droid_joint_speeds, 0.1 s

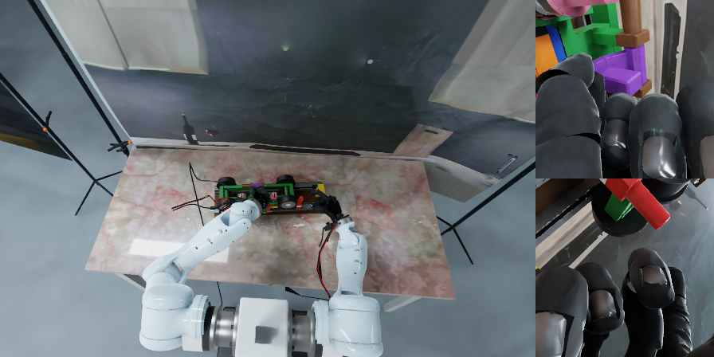R joints -77 -79 98 -59 -28 -44 13, 526 -175 162, 14 99 5, -99 14 2, 28, tips -32 -122 202, -7 -160 190, -6 -127 125, 12 -123 117, 18 -112 91. L joints 59 -65 -39 -97 116 -32 -31, 526 65 143, 37 34 -86, 70 -72 2, 0, tips 9 138 202, 14 133 181, 4 121 123, 13 120 110, 29 119 94. Camera -91 -23 1274, 54 3 -84, 5 -100 0

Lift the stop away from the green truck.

[0.28, -0.03, -0.07, 0.45, -0.02, -0.12, -0.01, 0.68, 0.000, 0.000, 0.000, 0.000, 0.000, 0.000, 0.000, 0.000, 0.000, 0.000, 0.000, 0.000, 0.000, 0.000, 0.000, 0.00, -0.02, 0.01, 0.01, 0.00, 0.00, -0.01, 1.00, 0.000, 0.000, 0.000, 0.000, 0.000, 0.000, 0.000, 0.000, 0.000, 0.000, 0.000, 0.000, 0.000, 0.000, 0.000]
